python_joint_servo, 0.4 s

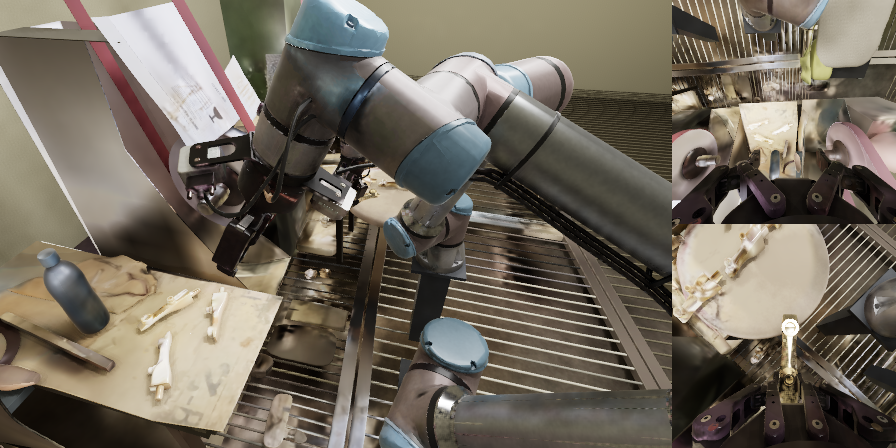R joints 47 -111 140 -118 -91 -87, 301 -329 107, -1 0 -100, -70 71 0, 28. L joints 73 -131 108 -93 -82 -12, 327 314 446, 47 1 -88, 2 100 2, 88. Camera 112 627 768, 20 -76 -62, -97 -24 -1
right.servo_j([0.818, -1.946, 2.444, -2.061, -1.580, -1.519])
right.gripper.move(0.028)
left.servo_j([1.279, -2.289, 1.892, -1.631, -1.424, -0.215])
left.gripper.move(0.088)

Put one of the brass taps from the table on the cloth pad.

right.servo_j([0.333, -1.836, 2.376, -2.108, -1.583, -1.793])
right.gripper.move(0.000)
